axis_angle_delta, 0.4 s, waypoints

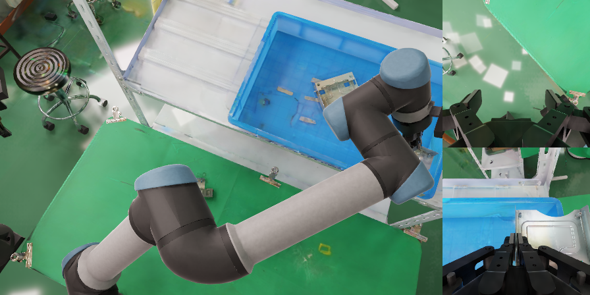R 705 -745 412, 14 -49 -86, -99 -1 -15, 3. L 329 251 324, -1 -1 -100, -65 -76 1, 85. Camera 197 -480 1135, 37 18 -91, 44 -90 0

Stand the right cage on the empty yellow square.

right position: -10.5 1.3 -1.5; rotation: -0.20 0.55 0.81 7.1; gripper: 0.0
left position: 0.0 0.0 0.0
